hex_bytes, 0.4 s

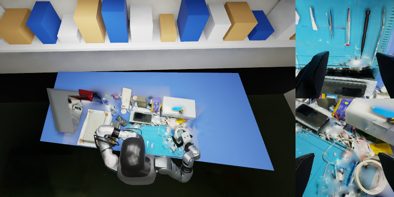R 227 953 161, -37 57 73, 90 5 42, 82. L -63 1039 141, 1 100 5, -99 1 12, 59. Camera 1157, 2 91 41, 100 -2 0

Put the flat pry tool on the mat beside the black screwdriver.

8008008008008008000008477B27D17E983A7FE451
